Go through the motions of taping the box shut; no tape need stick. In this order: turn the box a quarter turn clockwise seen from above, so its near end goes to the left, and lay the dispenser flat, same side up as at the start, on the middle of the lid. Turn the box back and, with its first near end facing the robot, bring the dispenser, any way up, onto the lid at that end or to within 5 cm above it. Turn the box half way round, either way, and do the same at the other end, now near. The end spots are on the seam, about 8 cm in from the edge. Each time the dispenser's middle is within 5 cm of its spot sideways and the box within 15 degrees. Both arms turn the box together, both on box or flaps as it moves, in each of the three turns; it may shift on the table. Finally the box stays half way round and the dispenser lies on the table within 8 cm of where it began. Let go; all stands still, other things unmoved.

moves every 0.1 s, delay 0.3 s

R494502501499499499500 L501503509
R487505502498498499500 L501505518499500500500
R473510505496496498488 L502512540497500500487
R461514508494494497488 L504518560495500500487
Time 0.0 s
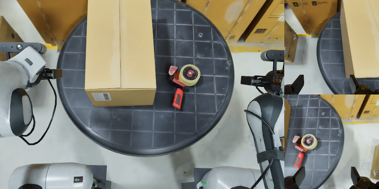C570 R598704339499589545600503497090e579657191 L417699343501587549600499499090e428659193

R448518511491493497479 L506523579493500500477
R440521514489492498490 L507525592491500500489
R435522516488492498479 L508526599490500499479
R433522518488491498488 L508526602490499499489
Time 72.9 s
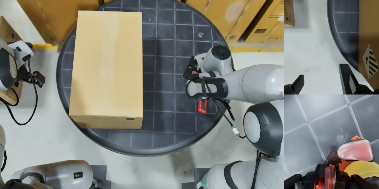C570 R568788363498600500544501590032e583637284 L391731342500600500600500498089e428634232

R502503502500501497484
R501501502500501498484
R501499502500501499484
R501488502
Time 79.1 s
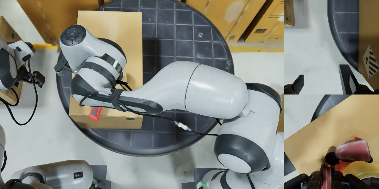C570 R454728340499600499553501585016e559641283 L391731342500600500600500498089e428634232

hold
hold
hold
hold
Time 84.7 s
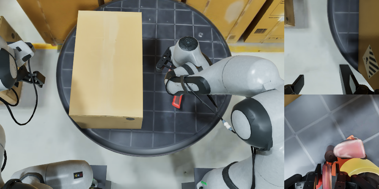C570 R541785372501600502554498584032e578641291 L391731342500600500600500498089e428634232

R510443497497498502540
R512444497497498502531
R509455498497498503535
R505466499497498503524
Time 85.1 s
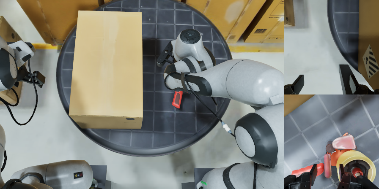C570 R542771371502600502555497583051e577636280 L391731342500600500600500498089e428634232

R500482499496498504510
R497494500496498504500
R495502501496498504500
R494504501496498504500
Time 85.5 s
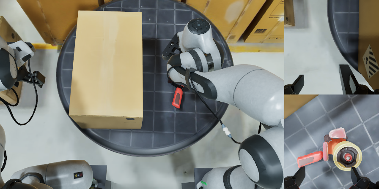C570 R547756371504600503555495583089e577633269 L391731342500600500600500498089e428634232

R494504501496498504500
R494504501496498504500
R495504502496498503500
R495504503497498503500
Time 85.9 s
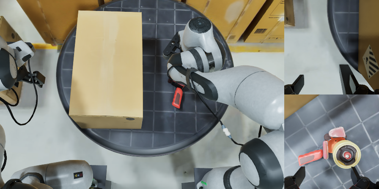C570 R547754370503600503555495583089e577632267 L391731342500600500600500498089e428634232

R495504504
R496504503
R498503502
hold
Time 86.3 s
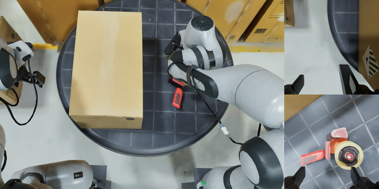C570 R546754370501600501554499584089e577632268 L391731342500600500600500498089e428634232

hold
R501498499
R501498499
R501498499
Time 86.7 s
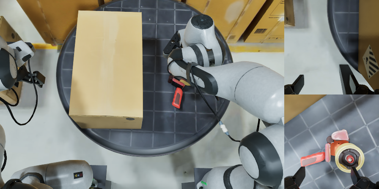C570 R545756371499600499554501584089e577633270 L391731342500600500600500498089e428634232

R501498499
R501498499
R501498499
R501498499
R501498499
R501498499
R501498499
R501498499
R501499499
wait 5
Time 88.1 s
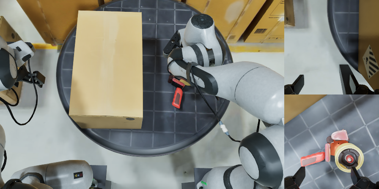C570 R545755371499600500554501584089e577633270 L391731342500600500600500498089e428634232

hold
hold
hold
hold
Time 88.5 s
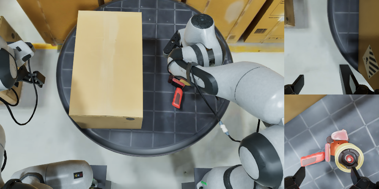C570 R545755371499600500554501584089e577633270 L391731342500600500600500498089e428634232

done
